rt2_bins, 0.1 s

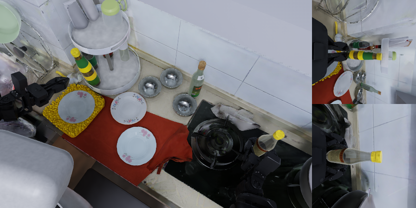R 607 -469 97, 90 -9 -42, -9 -100 1, 61. L 415 367 148, 92 -12 -37, -13 -99 0, 0. Camera 175 -227 974, 37 22 -90, 52 -86 0

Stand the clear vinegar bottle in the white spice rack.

0 128 128 128 128 128 128 198 128 129 129 128 128 128 255
